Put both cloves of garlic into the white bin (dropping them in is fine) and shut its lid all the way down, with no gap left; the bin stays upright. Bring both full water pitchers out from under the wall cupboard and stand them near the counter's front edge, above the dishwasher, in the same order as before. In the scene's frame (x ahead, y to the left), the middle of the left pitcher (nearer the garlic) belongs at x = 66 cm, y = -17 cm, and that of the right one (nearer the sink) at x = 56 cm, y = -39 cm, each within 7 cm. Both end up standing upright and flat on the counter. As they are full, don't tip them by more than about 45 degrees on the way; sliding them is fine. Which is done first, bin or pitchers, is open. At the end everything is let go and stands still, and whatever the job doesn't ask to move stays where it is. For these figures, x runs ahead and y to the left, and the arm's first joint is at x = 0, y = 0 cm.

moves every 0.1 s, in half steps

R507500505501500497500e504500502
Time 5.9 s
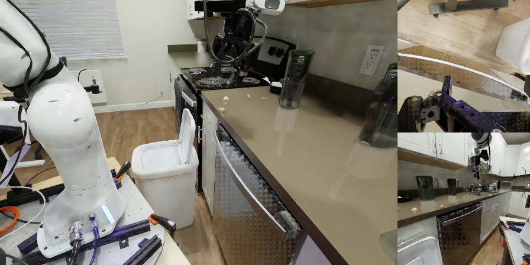C529 R516536382482598497447493584088e417459341

R532500521502500492500e513498511
R570500543506500483500e529496523
R612500572509500472500e549496537
R648498598514502464500e568496551
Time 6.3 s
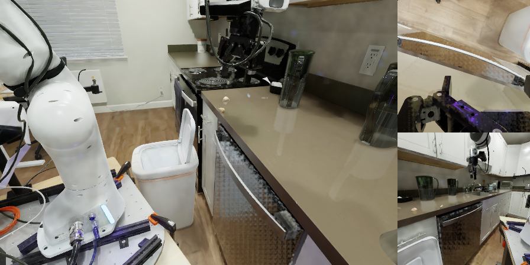C529 R526537388492600500445496584088e420459344

R677494620517502458500e584498563
R696490635521502456500e598502571
R705488641523502455500e607508575
R705484646524504454500e611516575
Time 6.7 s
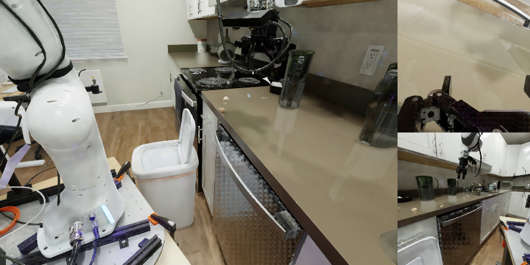C529 R552536407517598510445500583088e431459352

R697482644527504455500e611522570
R681478636528504456500e606526564
R660476623528504461500e596530556
R635476605525504467500e584530547
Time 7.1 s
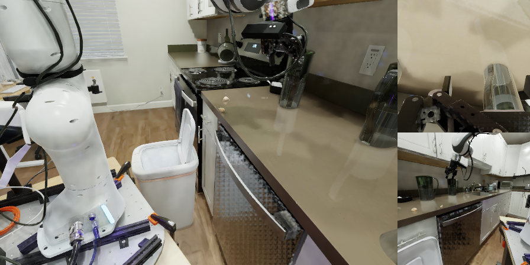C529 R576534427538590523446502584088e444462360

R609478583522502474500e569528537
R579480558517502481500e552522526
R553482532510502490500e532514516
R532484516506502494500
